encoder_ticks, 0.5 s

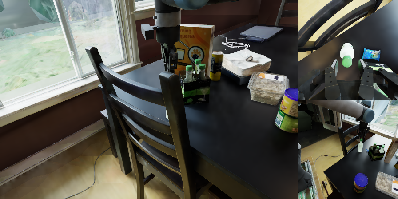R joints -185 -69 92 -113 -90 -78, 626 77 201, 0 0 -100, 95 -30 0, 42. Camera 96 396 482, 77 -34 -53, -45 -89 -8
-60,1268,3089,762,1024,1162,42

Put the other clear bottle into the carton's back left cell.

-63,1289,3133,698,1024,1158,38
